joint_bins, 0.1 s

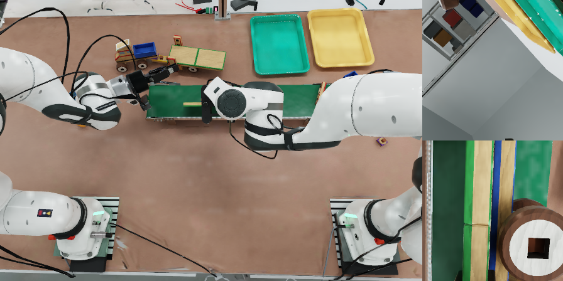R joints 57 18 -1 -118 -41 143 -3, 404 -29 169, 44 -1 -90, 90 3 44, 17. L joints -2 14 -15 -141 -129 107 -61, 513 171 250, 42 -91 0, 64 29 -71, 43. Camera -22 4 1024, 31 4 -95, 1 -100 -4

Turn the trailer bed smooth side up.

122 128 133 135 144 118 113 0 128 128 128 128 128 128 128 124
